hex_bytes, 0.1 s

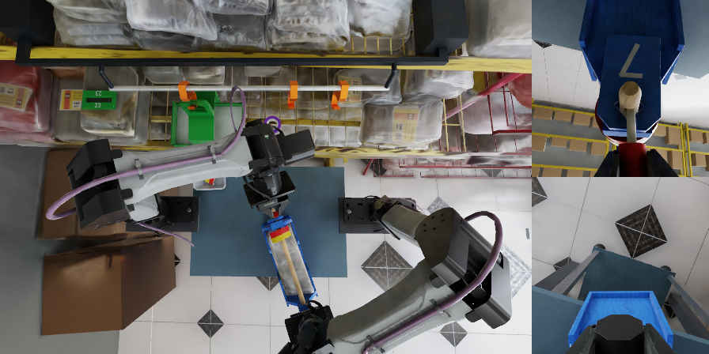R 94 673 -265, 8 97 -23, -95 1 -32, 22. L 10 633 -3, 16 77 -62, 94 7 33, 13. Camera 775, -2 99 13, 100 2 0

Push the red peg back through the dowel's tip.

800800800800800800C6D801804807800800800FFF
